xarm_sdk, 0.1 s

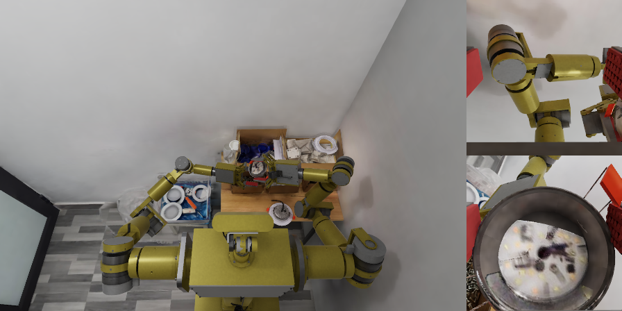R 379 -63 335, 36 83 -43, 62 13 77, 79. L 397 -92 224, -21 -98 7, 30 0 95, 81. Camera -183 30 1258, 56 -1 -83, 0 -100 0
right.set_servo_cartesian([378.6, -63.3, 335.0, 119.2, -28.1, 141.8])
right.set_gripper_position(814)
left.set_servo_cartesian([397.0, -91.9, 224.3, 85.9, 16.8, -13.2])
left.set_gripper_position(826)

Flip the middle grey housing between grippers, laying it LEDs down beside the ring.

right.set_gripper_position(734)
left.set_servo_cartesian([410.4, -82.8, 235.0, 83.2, 21.2, -13.0])
left.set_gripper_position(850)
